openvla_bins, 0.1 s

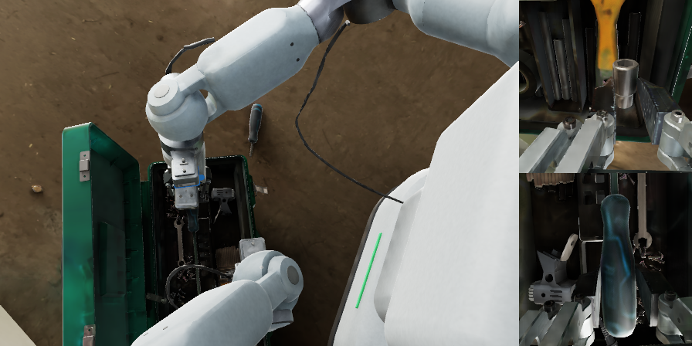R -147 66 924, -6 56 83, -99 9 -14, 29. L -32 293 870, -15 45 88, 98 -8 20, 19. Camera 1100, 0 -30 -95

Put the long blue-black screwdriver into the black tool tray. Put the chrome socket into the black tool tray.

125 132 129 128 128 128 0 126 130 129 128 128 128 0
